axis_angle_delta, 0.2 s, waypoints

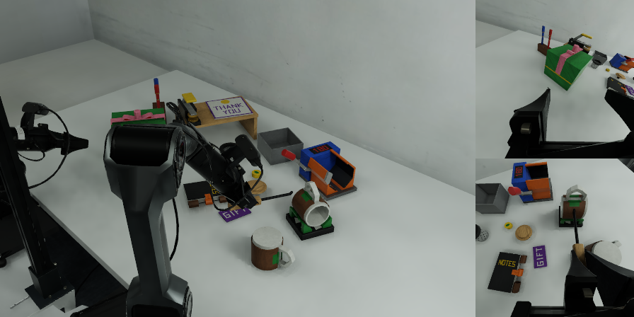R 314 -199 114, 55 -22 -80, -40 -91 -3, 18. L 171 293 119, 91 -3 -42, 7 -97 22, 100. Camera -274 -748 738, 60 59 -54, 70 -71 -1

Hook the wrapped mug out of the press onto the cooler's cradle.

right position: -0.4 -6.4 1.9; rotation: -0.51 0.52 0.69 7.9; gripper: 0.0
